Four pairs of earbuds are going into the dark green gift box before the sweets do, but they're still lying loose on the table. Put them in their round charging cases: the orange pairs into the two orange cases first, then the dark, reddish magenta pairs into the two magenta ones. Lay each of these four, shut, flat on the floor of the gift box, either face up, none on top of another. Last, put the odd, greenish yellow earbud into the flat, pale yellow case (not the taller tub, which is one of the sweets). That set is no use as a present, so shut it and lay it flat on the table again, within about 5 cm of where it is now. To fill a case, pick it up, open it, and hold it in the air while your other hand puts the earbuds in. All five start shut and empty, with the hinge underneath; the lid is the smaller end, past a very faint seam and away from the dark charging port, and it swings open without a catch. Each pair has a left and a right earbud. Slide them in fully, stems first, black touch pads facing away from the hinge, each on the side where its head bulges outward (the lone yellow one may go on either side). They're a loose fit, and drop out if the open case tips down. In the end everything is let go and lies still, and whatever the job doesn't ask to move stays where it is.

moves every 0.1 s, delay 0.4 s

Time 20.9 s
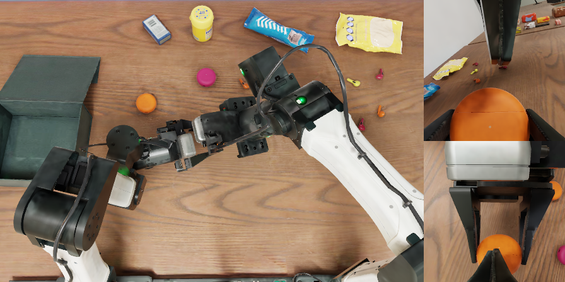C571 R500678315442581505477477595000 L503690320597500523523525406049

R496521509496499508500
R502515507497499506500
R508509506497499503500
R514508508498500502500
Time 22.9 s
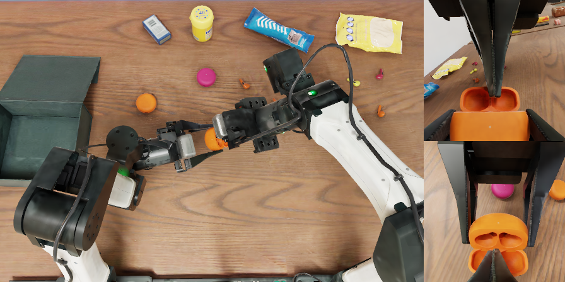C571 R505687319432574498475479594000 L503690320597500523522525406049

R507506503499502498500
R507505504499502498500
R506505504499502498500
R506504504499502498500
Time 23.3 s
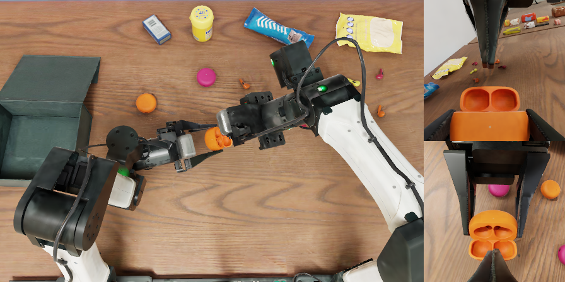C571 R507682319433575501475477594000 L503690320597500523522525406049

R506504504499502498500
R506504504499502498500
R506504504499502498500
R505504505500502498500
R505504505500502498500
R506504504499502498500
R506504504499502498500
R506504504499502498500
R505504505499502498500
R505504505500502498500
R505504505500502498500
R506504505499502498500
R506504504499502498500
R505504505499502498500
R505504505500503498500
R505504505500503498500
R506504504499502498500
R505503504
R505503505
R505503505499502498500
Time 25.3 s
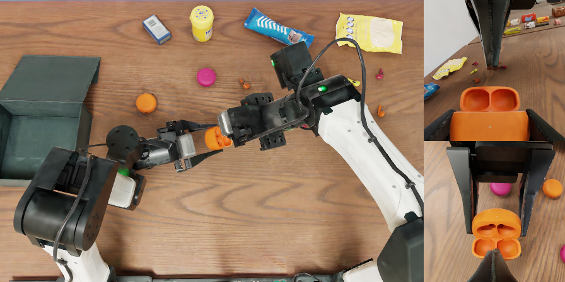C571 R507683319434575500474477594000 L503690320597500523522525406049

R516496508500507499500
R527490512502511500500
R537493517500522501500
R539496518499531503500
R539501521497537504530
R539506521494541504530
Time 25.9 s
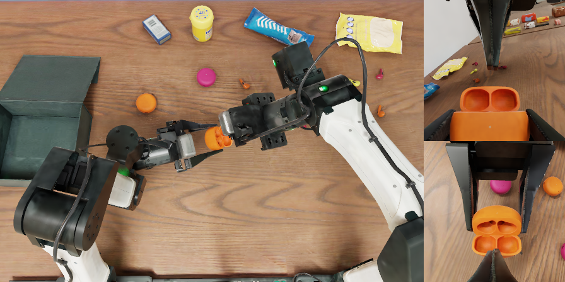C571 R509683320434575501476478595000 L503690320597500523522525406049

R540510522492543505517
R540512523492544505500
R541512523493545506500
R542513524494546507500
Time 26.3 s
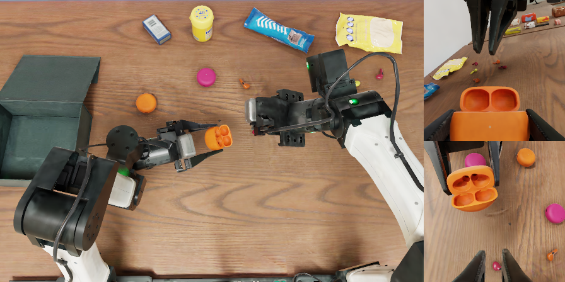C571 R520684326434572520504476597021 L503690320597500523523525406049

R543513524495547507500
R544513524495547508500
R544519524495547508500
R546523525495548507500
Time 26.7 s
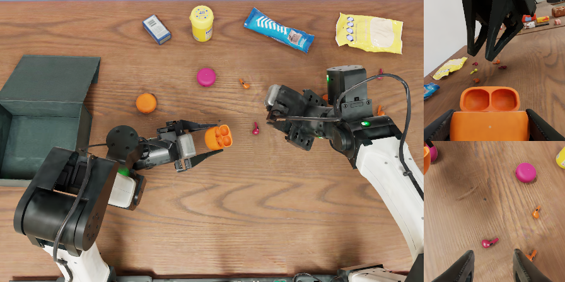C571 R529688332441570540538481591029 L503690320597500523522525406049

R546526524496549507500
R548528524496549507500
R548527522498549506500
R547524522500549506500
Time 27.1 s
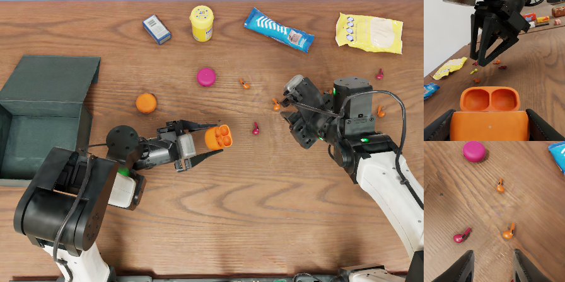C571 R540694340459568561576488564029 L503690320597500523523525406049

R546513530505549506500
R543503537509549507500
R543507539510546506500
R544510541511543505500
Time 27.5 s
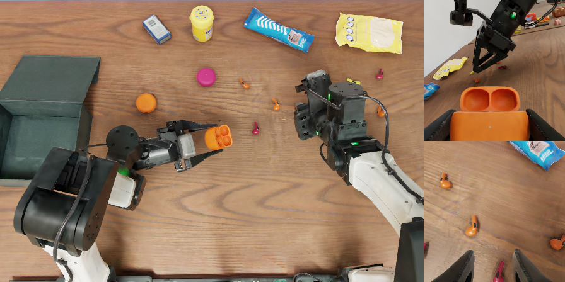C571 R551703347484567572596494527029 L503690320597500523523525406049

R536514532508531503500
R528514524506521501500
R520511509503513499500
R518511498500510498500
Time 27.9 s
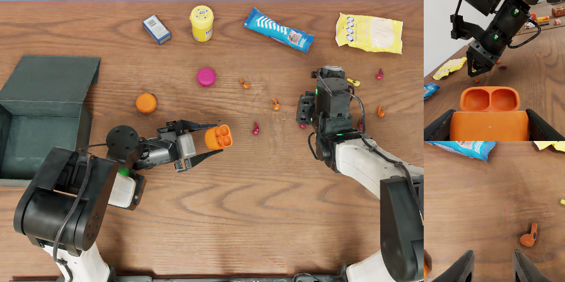C571 R561710357511565575599499486029 L503690320597500523523525406049

R516504497501508498500
R515502498501507498500
R514501500501506498500
R514500501502506498500
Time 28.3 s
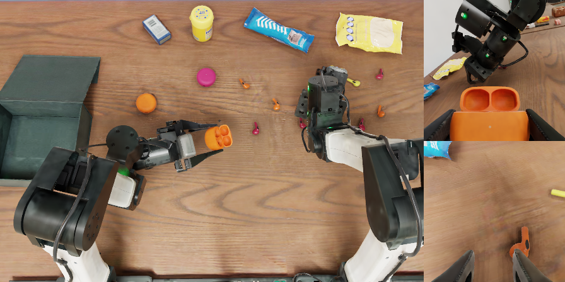C571 R565718361522565573596501471029 L503690320597500523523525406049

R513500501502506498500
R513500500501506498500
R513501500501506498500
R513500501501506498500
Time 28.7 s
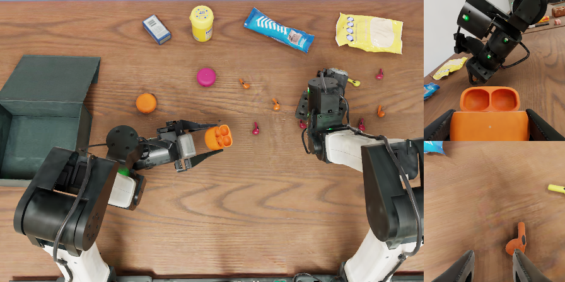C571 R566719360523565572595501470029 L503690320597500523523525406049

R513501500501506498500
R513500501501506498500
R513500501501506498500
R513500501501506498500
R513500501501506498500
R513500501501506498500
R511500501501505498500
R507499501501504499500
R503498502
